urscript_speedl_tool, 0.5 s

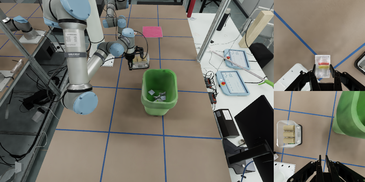R -57 816 786, 0 100 0, 9 0 -100, 20. L -164 984 1190, -8 99 -7, 69 1 -72, 54. Camera 1021, -1 82 57, 100 1 0

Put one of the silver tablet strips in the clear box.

speedl(in_tool([0.000, 0.000, 0.000, 0.00, 0.00, 0.00]), a=5) # right
rq_move(196) # right
speedl(in_tool([0.000, 0.001, 0.001, 0.00, 0.00, 0.00]), a=5) # left
rq_move(99) # left
